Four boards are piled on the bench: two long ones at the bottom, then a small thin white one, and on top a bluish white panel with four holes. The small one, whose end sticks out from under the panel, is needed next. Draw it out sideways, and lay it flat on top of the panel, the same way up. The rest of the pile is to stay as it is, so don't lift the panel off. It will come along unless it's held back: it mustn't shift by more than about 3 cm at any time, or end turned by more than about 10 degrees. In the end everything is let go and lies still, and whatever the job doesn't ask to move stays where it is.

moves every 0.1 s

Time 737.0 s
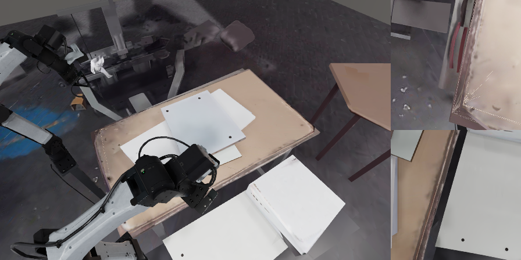C553 R503648308532589532571500430098 L379649433533590528568498427098

R505505505507504501460 L510505503499497493460
R509510510513509502460 L520509506497494486460
R510512515519512504475 L528511505495492480474
R509510515522513505493 L530509500493491476493
R508509516524513506500 L531507498491492474500
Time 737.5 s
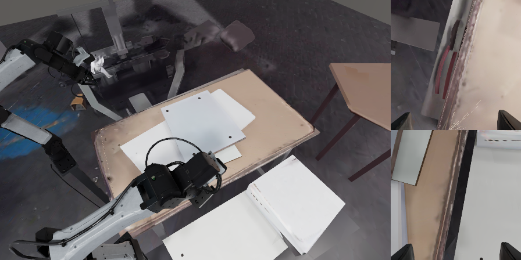C553 R508654312535584541564510424054 L386655438543585530572488432053

R508510517525512507500 L532507497490493473500
R507511518526511508500 L534508497488494473500
R507511518526510509500 L534508496486495474500
R507511519526508510500 L535508496485497474500
R507511519526507510500 L535508496485498474500
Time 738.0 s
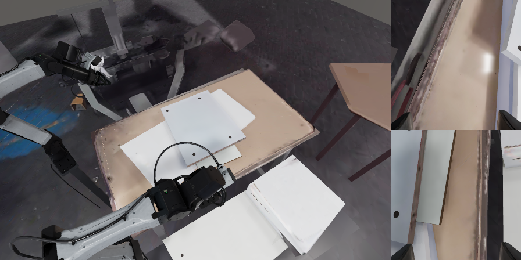C553 R515662320538570561550540423053 L400661442568567529568456441053

R507512519527506511500 L536511496483501475500
R507513519527505512500 L536514495481503476500
R507514519527503514500 L538518495479505478500
R507517520526501515500 L538520493478506479500
R508522521525498517500 L538519493478509480500
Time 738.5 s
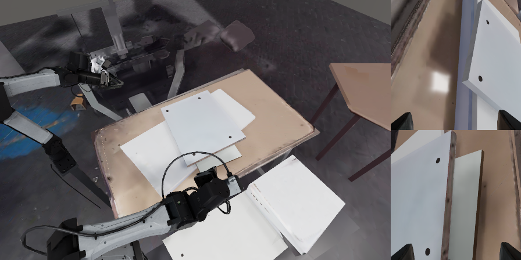C553 R522669328538549579542567439053 L414668446586547520550429450053

R507524520524496518500 L538520492477510480500
R507524520523494519500 L538521492477512482500
R506525520523493520500 L537523490475514484500
R505526520522490520500 L536523490475517485500
R505528519520488521500 L536524490476518486500
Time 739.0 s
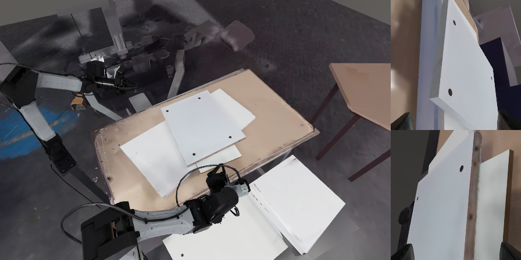C553 R528679337527527593533587465053 L429678449597526501525411462053

R504530518518486522500 L536524490476520489500
R504530518517484522500 L537519491477521490500
R504528518515482521500 L537513494480523490500
R506524519513480520500 L536513494481524491500
R506519517511480517500 L532517492483524494500
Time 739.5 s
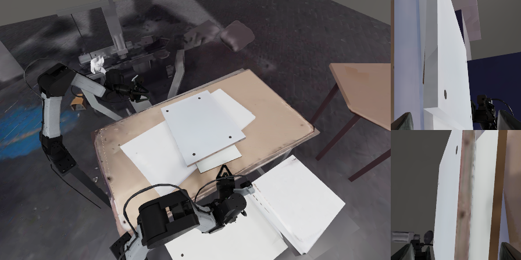C553 R532694345504511599516598489053 L443691450596510475506402482053

R504516514508481515500 L526517490484522497500
R502514511506482513500 L521513489487520498500
R500505507504487508500 L513503491492515499500
R499504505502489506500 L510503491494513500500
R499504505502490503500 L508503492496512499500
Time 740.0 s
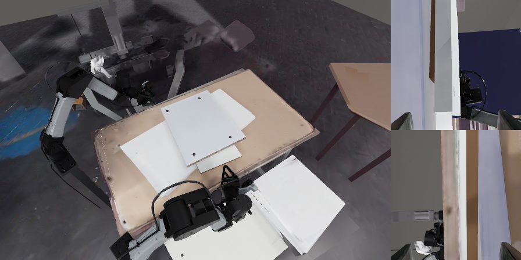C553 R532701348488505599502600496053 L448697449591504459502400495053

R501505505502491502500 L509507492496511499500
R500507504502491502500 L508508491496511500500
R500505504502492501500 L508506492497510500500
R501504504501493501500 L508503493498509499500
R501504503501494501500 L507503494499508499500
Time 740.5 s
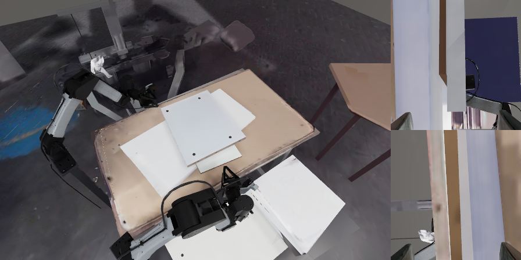C553 R533704349480502598498600498053 L450701448587501451501400500053

R502503503501494501500 L507505494498508500500
R502503503501495501500 L506503494499507500500
R501501503501496500500 L506500494500506499500
R502498502501497498500 L505497495501505499500
R502498502501497498500 L505497496501504499500
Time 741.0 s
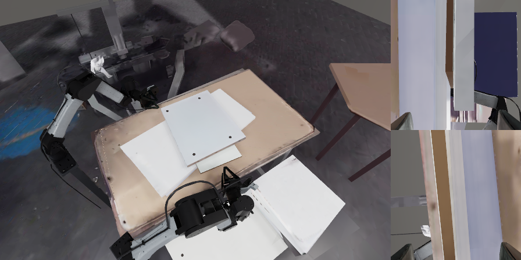C553 R532706349477501597496600498053 L451703448586501448502400502053

R502498502501498497500 L505497496501504499500
R503498502501498497500 L505496496502504498500
R502499502 L504498496501503499500
L502500497
hold
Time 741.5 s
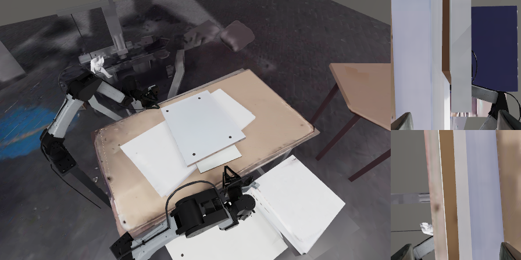C553 R533705350475501597498600498053 L452702447584501446501400501053

hold
hold
hold
hold
R497499508 L508498494500503500500
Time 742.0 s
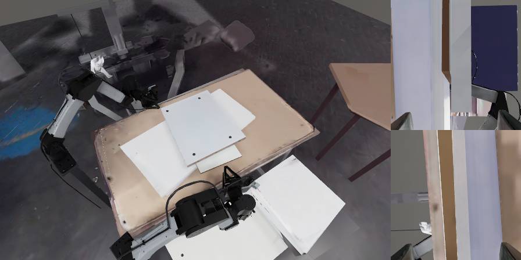C553 R533705350475501597498600499053 L452702447584501445501400501053

R494498516500498501500 L515494487500506500500
R491498522 L519494478500508500500
R491498525500497501500 L519496473500509500500
R496499517 L511499481500506500500
R498499515 L508501484499505500500
